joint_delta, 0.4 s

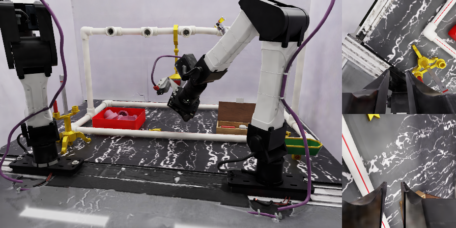R joints 46 88 44 0 6 -43, 299 -63 83, 58 43 -69, 81 -20 56, 24. L joints 41 54 75 -76 1 3, 139 426 260, 44 35 -83, 61 -79 -1, 29. Camera -589 -155 383, 94 15 -31, 16 -99 0

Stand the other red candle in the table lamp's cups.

R367549593337576329501 L500500500500500500501
